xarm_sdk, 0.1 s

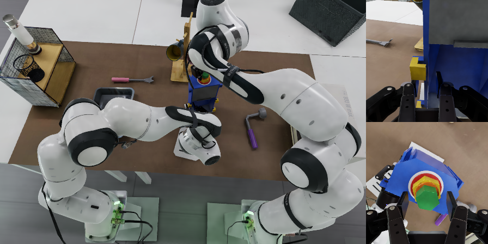R 521 -56 309, 2 -3 -100, 68 -73 4, 59. L 485 -5 91, 90 29 -34, 31 -95 1, 30. Camera -40 12 1045, 41 1 -91, 6 -100 1
right.set_servo_cartesian([521.0, -56.2, 308.5, 177.9, 0.5, 43.2])
right.set_gripper_position(571)
left.set_servo_cartesian([484.5, -4.7, 91.0, 178.6, -70.3, 19.2])
left.set_gripper_position(290)

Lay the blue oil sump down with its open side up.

right.set_gripper_position(573)
left.set_servo_cartesian([452.7, -12.1, 100.3, 180.0, -70.0, 17.7])
left.set_gripper_position(293)
